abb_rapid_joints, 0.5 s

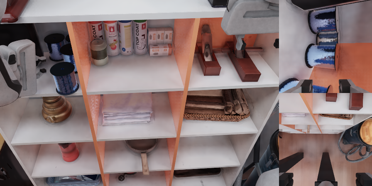R joints 0 -43 1 -145 0 103 46, 327 -300 619, 1 -1 -100, 1 -100 1, 78. L joints -27 21 41 -133 -118 112 99, 589 326 400, 72 -63 -30, 24 -18 95, 34. Camera -141 10 907, 74 -4 -67, -6 -100 -1
T_ROB_R: MoveAbsJ [0.4,-43.1,0.8,-145.4,0.3,103.0,45.5], vmax, fine, tool0;
T_ROB_R: g_MoveTo 78.0;
T_ROB_L: MoveAbsJ [-26.9,20.9,41.1,-133.3,-117.8,112.2,99.1], vmax, fine, tool0;
T_ROB_L: g_MoveTo 33.8;

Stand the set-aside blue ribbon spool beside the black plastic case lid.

T_ROB_L: MoveAbsJ [-28.1,10.3,41.7,-144.6,-117.5,114.2,106.1], vmax, fine, tool0;
T_ROB_L: g_MoveTo 33.7;
